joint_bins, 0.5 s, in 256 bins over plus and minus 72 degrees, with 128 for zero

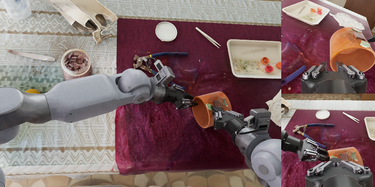R joints -154 19 112 134 100 -36 19, 399 -361 134, 67 8 -74, 11 -99 0, 0. L joints -8 -85 63 -72 -83 26 8, 451 -342 36, 2 -83 -55, -92 -24 32, 26. Camera 161 -6 886, 35 -15 -93, -4 -99 14

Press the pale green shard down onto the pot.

129 152 129 129 108 135 99 141 123 137 129 117 124 129 126 88
